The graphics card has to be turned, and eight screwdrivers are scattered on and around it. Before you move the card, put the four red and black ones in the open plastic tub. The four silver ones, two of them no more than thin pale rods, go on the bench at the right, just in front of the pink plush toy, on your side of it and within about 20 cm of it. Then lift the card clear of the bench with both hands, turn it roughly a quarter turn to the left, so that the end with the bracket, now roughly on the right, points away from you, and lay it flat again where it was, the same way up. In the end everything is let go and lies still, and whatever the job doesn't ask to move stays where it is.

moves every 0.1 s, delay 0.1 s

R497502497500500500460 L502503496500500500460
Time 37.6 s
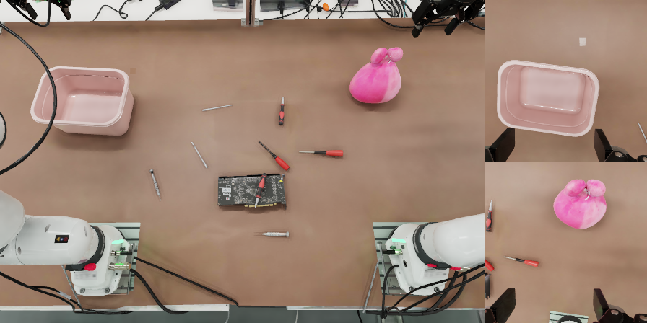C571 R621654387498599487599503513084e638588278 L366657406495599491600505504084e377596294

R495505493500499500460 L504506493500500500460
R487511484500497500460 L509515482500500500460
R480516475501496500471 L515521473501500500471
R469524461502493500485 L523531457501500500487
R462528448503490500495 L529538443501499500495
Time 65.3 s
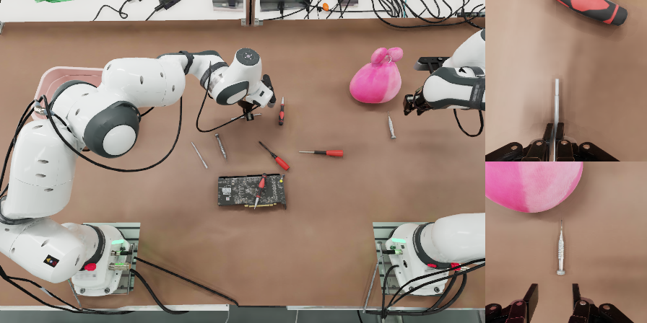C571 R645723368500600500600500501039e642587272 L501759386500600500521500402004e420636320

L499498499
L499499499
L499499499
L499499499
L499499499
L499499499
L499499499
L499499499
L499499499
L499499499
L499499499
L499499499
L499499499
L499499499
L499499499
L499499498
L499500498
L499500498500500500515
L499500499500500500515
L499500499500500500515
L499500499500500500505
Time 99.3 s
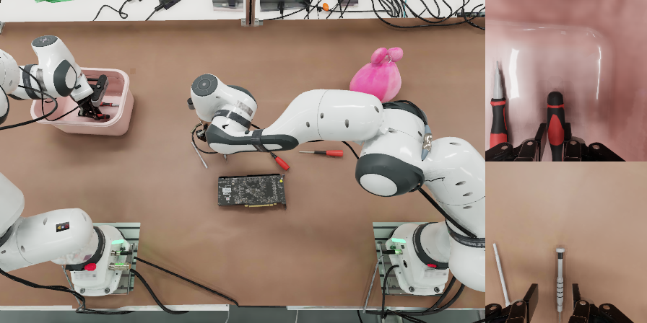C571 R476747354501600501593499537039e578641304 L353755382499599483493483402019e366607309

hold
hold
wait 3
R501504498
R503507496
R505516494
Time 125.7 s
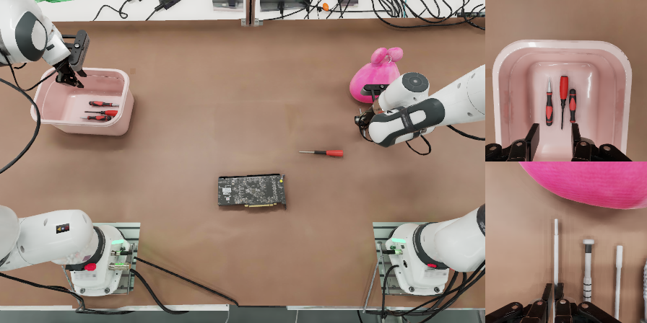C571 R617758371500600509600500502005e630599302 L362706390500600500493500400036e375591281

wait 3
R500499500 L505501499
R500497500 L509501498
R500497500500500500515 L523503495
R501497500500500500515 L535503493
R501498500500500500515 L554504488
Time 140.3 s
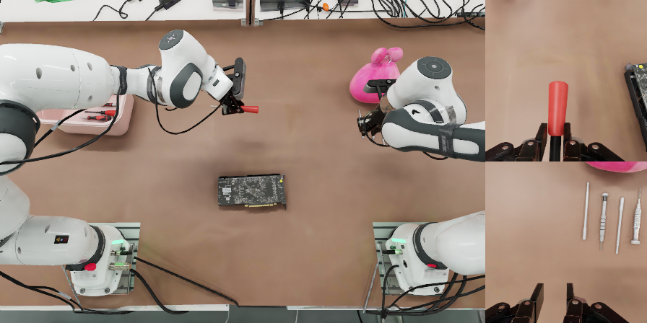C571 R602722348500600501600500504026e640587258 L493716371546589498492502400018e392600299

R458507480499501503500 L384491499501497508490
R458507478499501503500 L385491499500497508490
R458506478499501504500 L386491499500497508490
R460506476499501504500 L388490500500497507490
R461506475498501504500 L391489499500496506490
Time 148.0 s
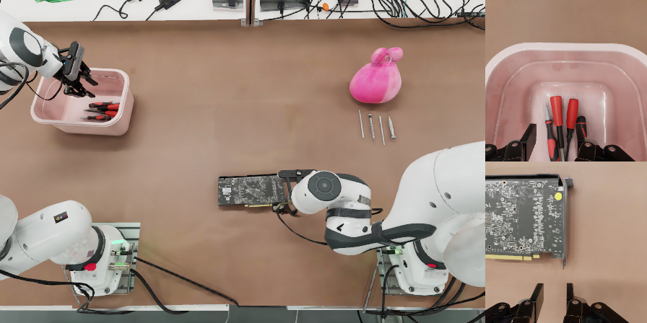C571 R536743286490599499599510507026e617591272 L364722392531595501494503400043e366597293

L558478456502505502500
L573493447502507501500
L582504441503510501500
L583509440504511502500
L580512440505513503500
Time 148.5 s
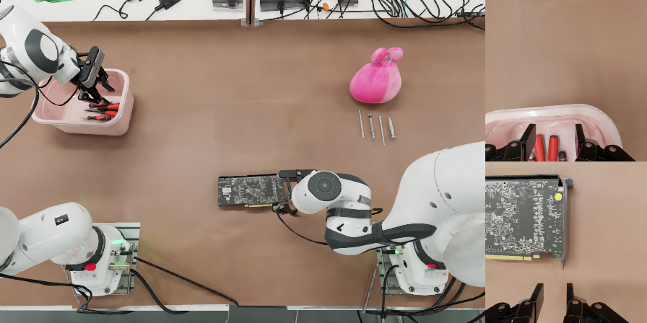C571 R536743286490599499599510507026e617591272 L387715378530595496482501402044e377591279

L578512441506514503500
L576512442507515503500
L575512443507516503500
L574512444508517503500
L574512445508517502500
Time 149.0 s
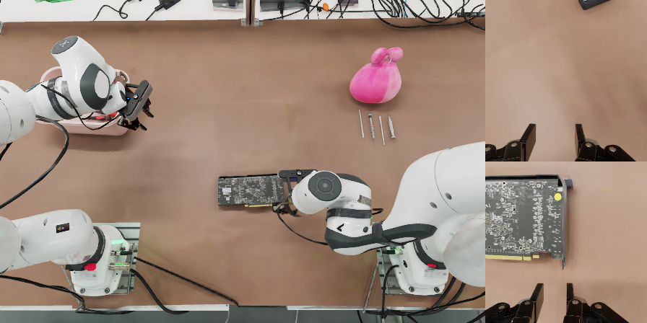C571 R536743286490599499599510507026e617591271 L420721356525597492460502408044e387589266

L573512446507516502500
L572512447507515502500
L572514449506513501500
L573517450506512500500
L567525456505510499500
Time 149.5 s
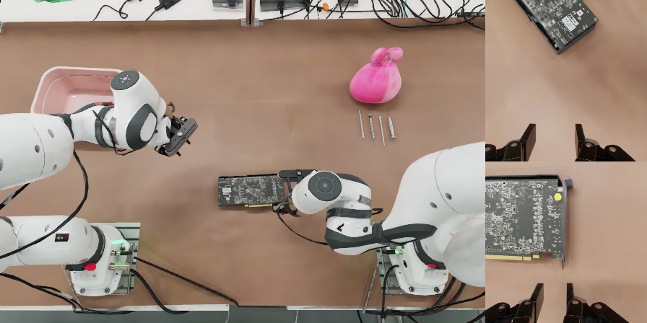C571 R536743286490599499599510507026e617591271 L450726335518598492439505421044e392589261

L560532461503508499500
L544538473502506499500
L534540481500504498500
L523535491499502497500
L516530496499501497500
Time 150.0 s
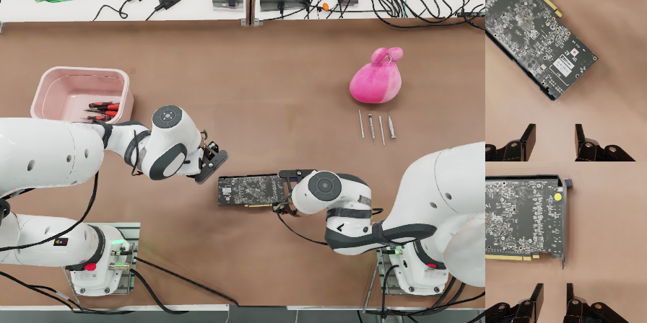C571 R536743286490599499599510507026e617591271 L469736321516599495431507428044e395591271

L511519500499500497500
L507509502
L506502503
L504499503
L503498503
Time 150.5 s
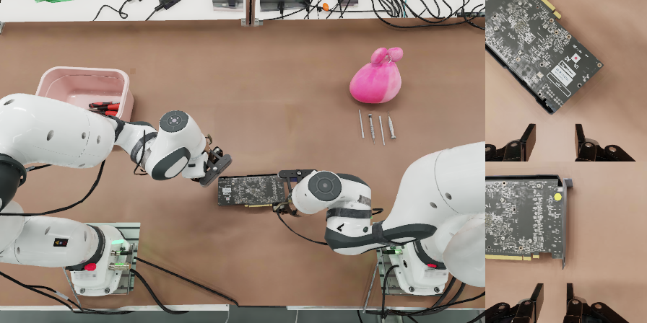C571 R536743286490599499599510507026e617591271 L472743320517598492431506428044e396594283

L502498503
L501499503
hold
hold
hold
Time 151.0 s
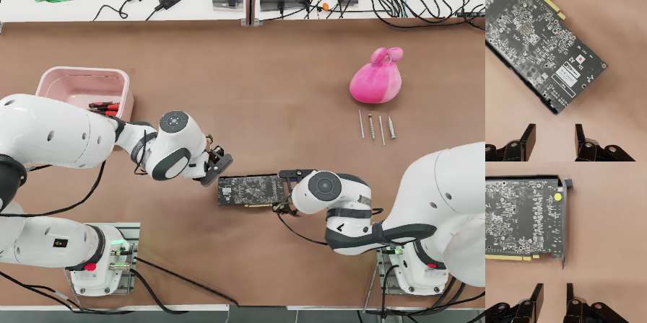C571 R536743286490599499599510507026e617591271 L473743321518598493431508428044e396594283

hold
L498500499
L498500499
L498500499
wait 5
R500503500 L500502500
R500506500 L500505500
R500509500 L500507500
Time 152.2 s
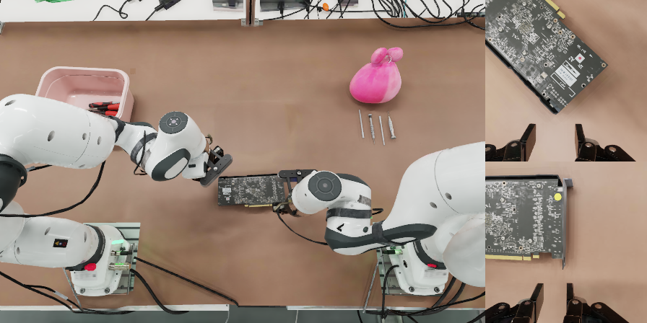C571 R536743286490599499599510507026e617591272 L472743321518598494431508428044e396594283

R500511501 L501510500
R500514501 L502512500
R499516500 L503514500
R497519498 L504516499
R496520496 L505517498
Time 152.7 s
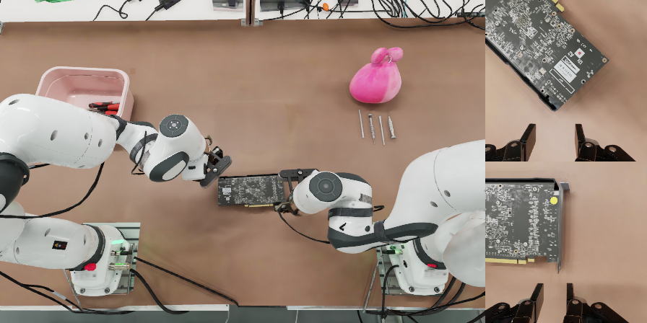C571 R538744288491600501599509509026e617591272 L471744322517598496431509428044e396594284

R496521495 L505517498497500499500
R495521495 L506517498497500499500
R495520495 L506517499
R494518495 L506514500
R494517496 L507514500
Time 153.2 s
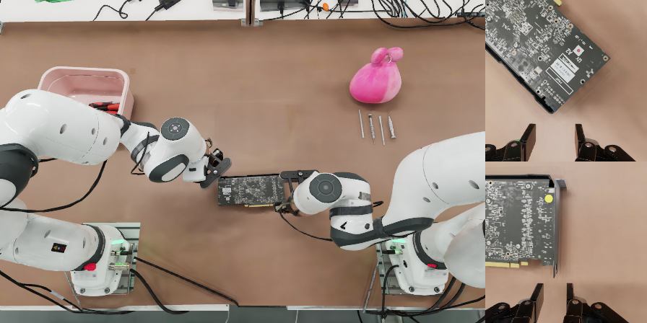C571 R538748288491600501599509508026e614593275 L471748321517598496431509428044e398596287

R494518497 L507514500
R494519498 L508514501
R493520498 L508515501
R493521498 L508516501
R493521498 L509517501
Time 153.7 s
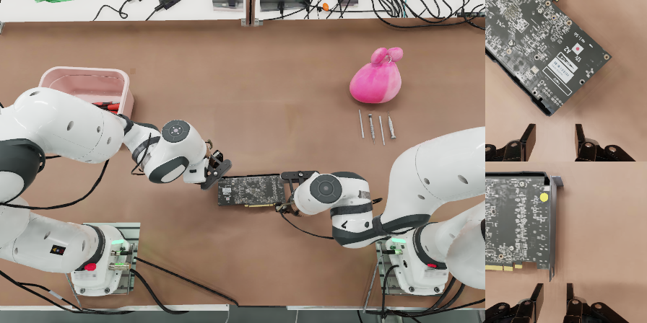C571 R539751288490600501599510508026e612594277 L471751321517598496431509429044e399597290

R492520498 L509516501
R492519500 L510516500
R492517502 L510515499
R492517504 L511515498
R492516504 L510513498
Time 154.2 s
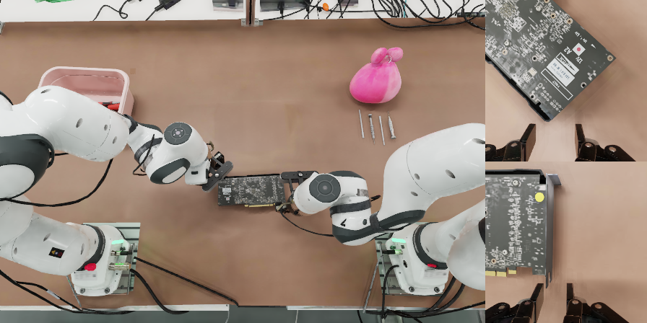C571 R539754289490600501599510508026e610595280 L472754320517598496431509428044e401599292

R492515505 L511512497
R492515505 L511511497
R492514505 L511511497
R492514505 L510510498
R493513503 L508510499
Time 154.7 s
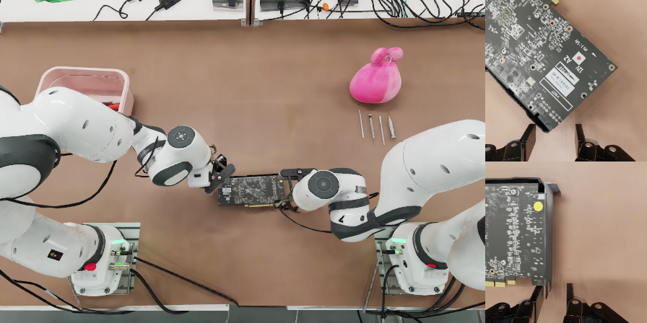C571 R539755291490600501599510507026e609596281 L474755318518598496431509428044e403600293

R494513502 L506509501
R494513501 L505510501
R495513501 L505510501
R495513501 L505510501
R495512500 L505509501
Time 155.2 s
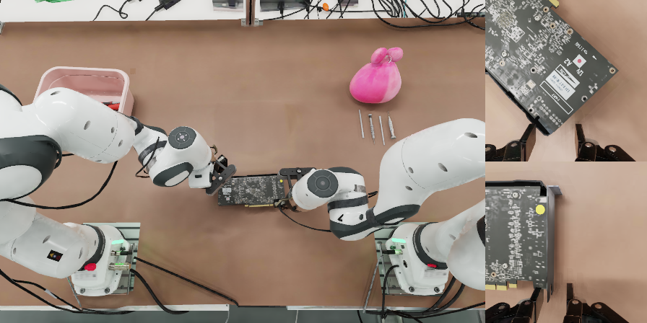C571 R538755292490599501599510508026e608597282 L475755318518598496431509428044e403600293

R496510499 L505509501
R497506499 L504508499
R498501498 L502506498
R499498499 L501503498
R501496499
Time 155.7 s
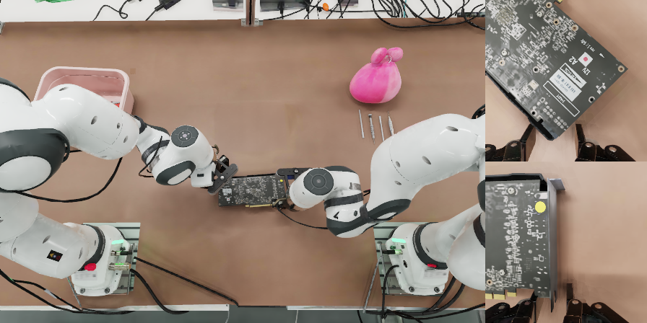C571 R537759292490599499599510507026e605599285 L476758318518598493431508428044e404602296

R502496499 L499496501
R503496500 L498495501
R503496501 L498495502
R503496501 L498495501
R503496501 L498495501
R503496501 L498495501
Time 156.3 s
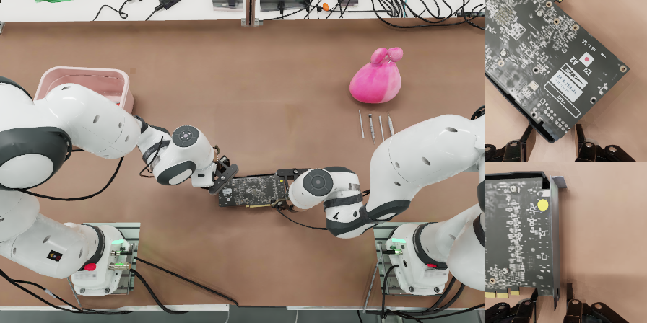C571 R536759292490599499599510507026e605599285 L477759318518598493431508428044e405603297

R503497501 L498496501
R504498500 L497498500
R504499500 L496499498
R504499499 L496501497
R503500499 L496501497
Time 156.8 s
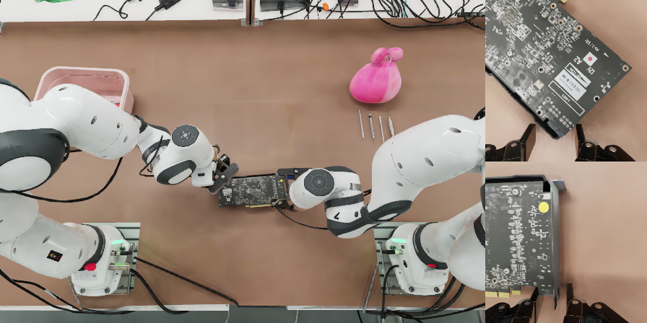C571 R537758292489599499599511507026e605599284 L477757319519598494431509428044e404602296

L498500498
hold
hold
hold
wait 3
R500500501500499500500 L500501500500499500500
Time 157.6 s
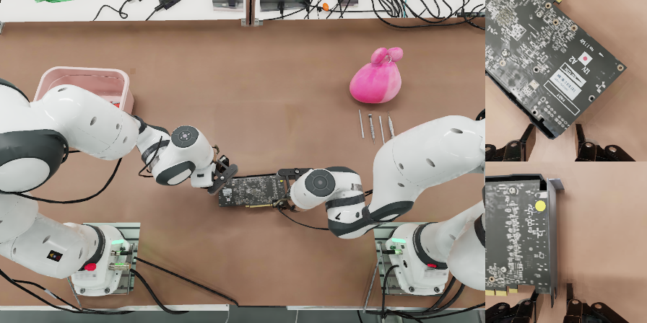C571 R537758292490599499599510507026e606599284 L476757318518598494431508428044e404602296

R499501502500498500500 L502501498500498500500
R498501503 L504501497
R497501504500497500500 L506501496500497500500
R495501505500497500474 L507501496500497500500
R494501505500497500474 L508501496500497500500
R494500505500497500474 L507501497
R494501505500497500489 L506501498
R493501504 L506501498
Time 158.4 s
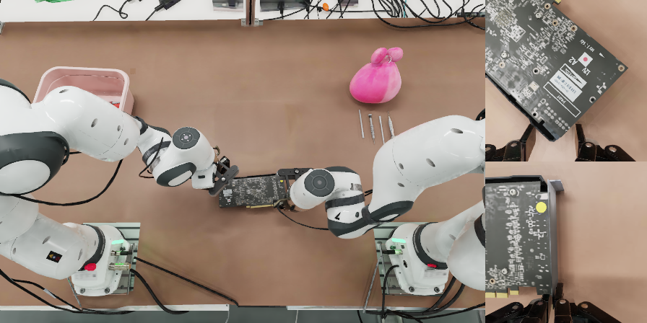C571 R538758292490600500599510508004e606599284 L477757317518598494431508428044e405602295

R493501504 L506501499
R493500504 L506501499
R493501504 L505501500
R493501504 L505501500
R493501504 L505500501
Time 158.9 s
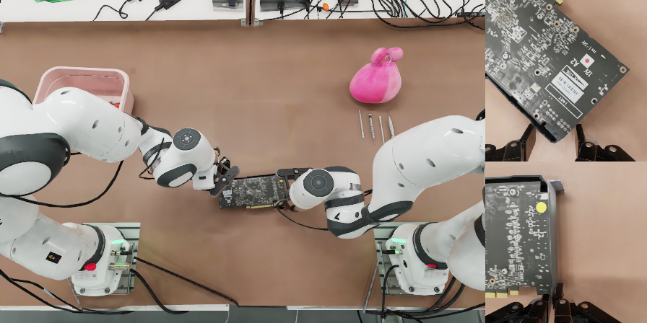C571 R538758292491600500599509509004e606599284 L477757317517598494432508427044e405602295

R493501504 L505500501
R475498511 L524499493
R470496513 L528498490
R465495514 L532496488
R461493512498501505496 L534494487
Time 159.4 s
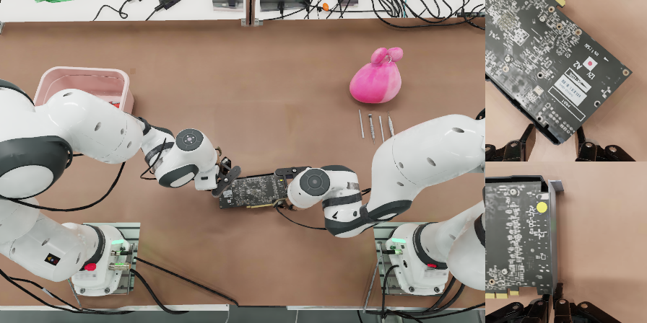C571 R538758293495600501599505511004e606599284 L478757317516599495433507426044e407602294

R457490513498502506496e494507511 L532490488500501497500
R451486513498502508497e496506511 L528488491500501497500
R450477514498502509497 L526479493500501496500
R453469513498503509497 L528470493500501495500
R456460511499503510497 L531460492501501494500
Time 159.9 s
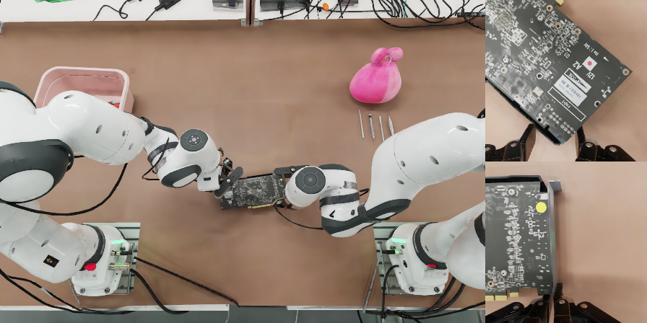C571 R539757293498600499599502512003e607598284 L478757316513599494433504426044e407601292

R460453510500503510497 L533452492501502493500
R464449511501500510497 L533449490502499493500
R467448512502497510497 L533449488502497492500
R471455516502492510497 L533455484503492492500
R473462519502488510497 L532461482503488492500
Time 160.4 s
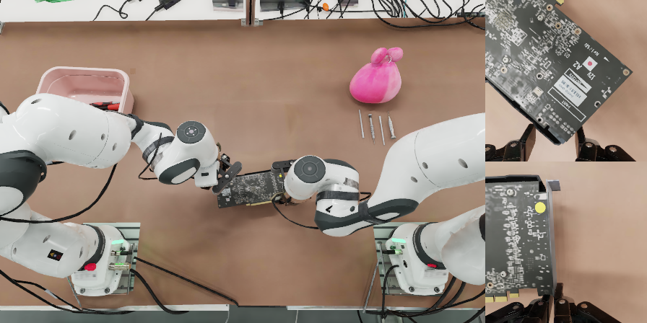C571 R538748295499600496599502514004e613594281 L476747315512599493436502423044e401596285

R474472523502483511497 L530471479503482493500
R475479525501479510497 L529478476503478493500
R474484526501477510497 L530482475503475493500
R472487525500476509497 L531485475503474492500
R468488524499476509497 L531486478504474492500
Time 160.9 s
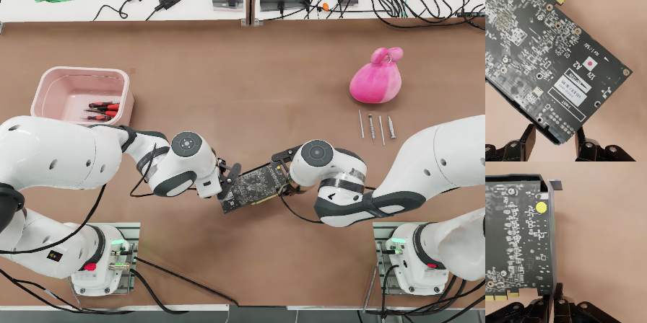C571 R541743303498600496592503540003e618592279 L477742308513599498457503410044e399593275

R464489522499476508497 L530486481504475493500
R459491520498477508497 L530487485504475494500
R456494519497476508497 L530487488504475494500
R453496518497475508497 L531487491504475493500
R451498517497475508497 L531487493504474493500
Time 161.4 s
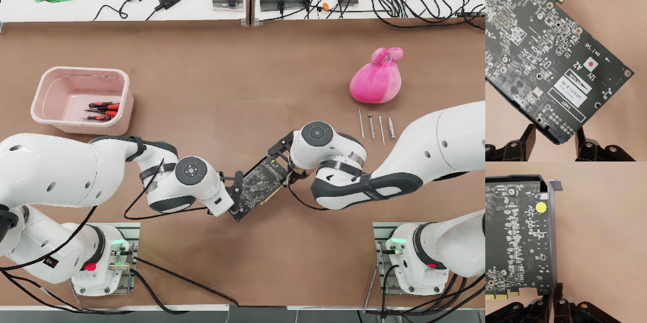C571 R542742314499600495573504568004e618593282 L480742297512599504490505401044e400592271

R450499514497475508497 L533487495503474493500
R449500511497475507496 L534487497503474493500
R449501508496474507496 L536488500502474494500
R449502505496474506496 L537488503502474495500
R449503502496474505496 L539490505501474495500
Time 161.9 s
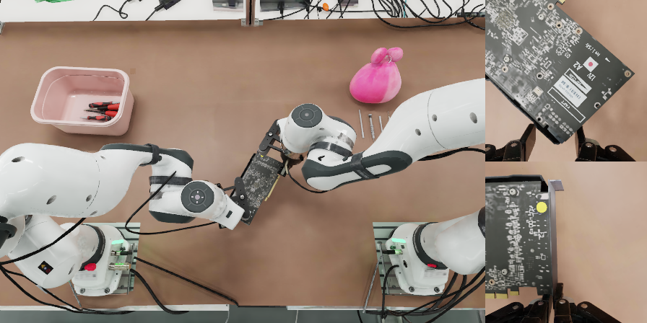C571 R537741325500600494547505588004e617597291 L484741289510599512524509403044e401592269

R449505498495474505496 L540492508501474496500
R450509494495474504496 L541495511501474496500
R450513492494474504496e478527531 L541498514501474496500
R452520487494476504497 L539505517501476497500
R454526482494478503497 L535512520501478497500
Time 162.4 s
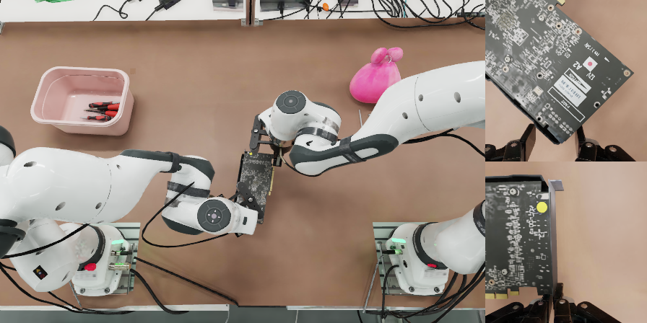C571 R529741334501600495514505599004e614602300 L491741283507599515555509417044e405594270

R458530477494483503497 L530517524501483498500
R462532473494487502497 L526520526501487499500
R467530469494492502497 L521519529502492499500
R471528467494496502497 L518517532503496499500
R474525465494498502497 L516515533503498499500
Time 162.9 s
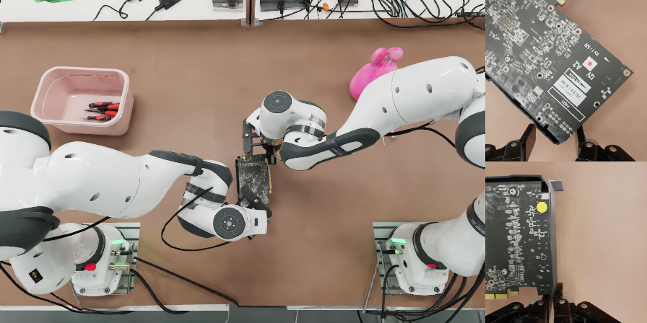C571 R523749338503600495496506600003e609610307 L496748280505599515570508429044e414598275

R475523464494499503497 L516513533503499498500
R475519463495500503497 L515508534503499498500
R475517462495500503497 L515506534503500498500
R475516462495500503497 L514505534503500498500
R475516461495500503497 L514505534503500498500
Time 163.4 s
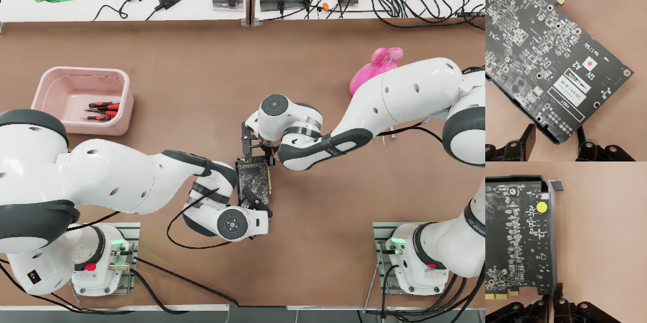C571 R523754339503600494494506600003e607613310 L497754281504599516571508430044e419601277

R475517461495501503497 L514506534503500498500
R475517460495501503497 L514506534503500498500
R475516459495501503497 L514505534503500498500
R475515459495501503497 L514504535503500498500
R475514459495501503497 L514503535503501498500
